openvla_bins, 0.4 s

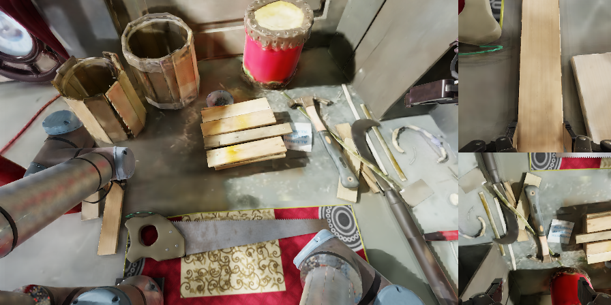R 376 -99 434, 1 -6 100, -100 1 1, 88. L -397 120 806, 5 63 78, -100 9 -1, 55. Camera 779, -2 -44 -90

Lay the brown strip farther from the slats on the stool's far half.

128 128 128 128 128 128 255 127 117 105 128 128 128 42
